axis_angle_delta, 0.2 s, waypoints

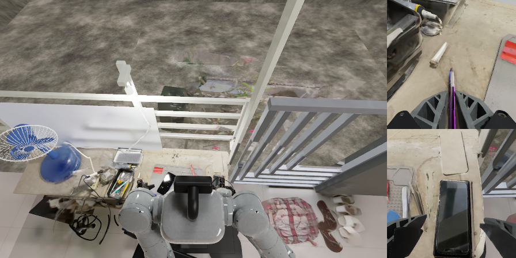R 209 -157 102, 50 -4 -87, -8 -100 0, 74. L 238 348 17, 59 23 -77, 36 -93 0, 7. Camera -112 -11 1338, 52 2 -86, 3 -100 -1

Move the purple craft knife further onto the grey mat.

right position: 0.0 0.0 0.0; gripper: 7.4
left position: -0.1 -1.8 3.0; rotation: 0.03 -0.12 -0.99 4.2; gripper: 0.0
